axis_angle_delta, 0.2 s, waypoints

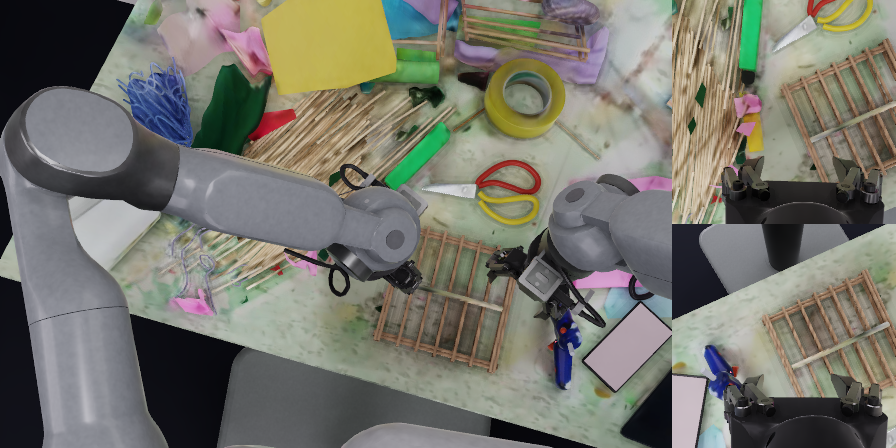R 344 -191 130, -12 7 -99, 51 86 0, 79. L 364 4 131, 12 -7 -99, -51 -86 0, 79. Camera 102 34 1331, 25 4 -97, 15 -99 0

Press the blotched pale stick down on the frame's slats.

right position: 0.1 -0.4 1.7; rotation: 0.22 -0.21 -0.95 0.7; gripper: 8.9
left position: 0.0 0.8 1.6; rotation: -0.50 0.32 -0.80 0.5; gripper: 8.9
